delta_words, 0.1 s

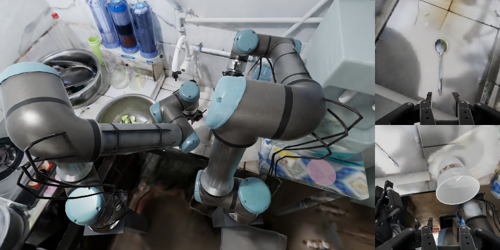R 165 720 500, -22 69 -69, 92 -9 -38, 38. L 7 858 527, -1 99 17, 100 0 8, 37. Camera 930, 1 86 51, 100 -1 0

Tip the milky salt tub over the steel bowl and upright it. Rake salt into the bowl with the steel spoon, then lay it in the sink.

done
